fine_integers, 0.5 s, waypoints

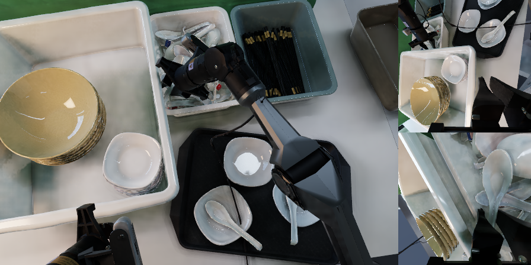R 515 42 96, 23 55 -80, -41 -69 -59, 28. L 174 145 225, 41 -36 -84, -91 -9 -41, 15. Camera 132 18 793, 34 -5 -94, -13 -99 0
51517,4157,9599,-24288,6357,-1201,2795,17436,14536,22478,-21193,20969,-8885,1476

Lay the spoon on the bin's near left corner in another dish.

51521,3885,9087,-24363,6510,-1167,340,17456,14553,22471,-21197,20962,-8880,1485
